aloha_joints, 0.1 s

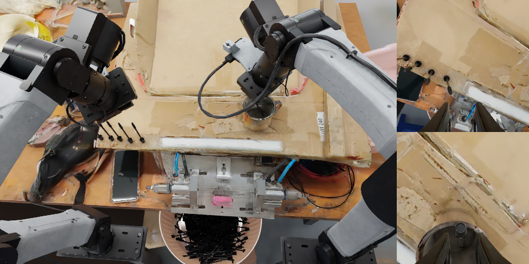R joints 30 97 93 -67 2 -16, 332 -82 250, 30 13 -94, 70 -70 13, 24. L joints -21 69 80 -78 -6 -50, 239 200 304, 40 -4 -92, 46 -85 24, 22. Camera -81 -4 778, 48 7 -87, 7 -100 -4
[-0.359, 1.204, 1.402, -1.368, -0.105, -0.872, 0.22, 0.523, 1.694, 1.624, -1.164, 0.034, -0.283, 0.24]

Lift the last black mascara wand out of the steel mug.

[-0.359, 1.204, 1.402, -1.368, -0.105, -0.872, 0.23, 0.528, 1.711, 1.626, -1.163, 0.039, -0.279, 0.24]
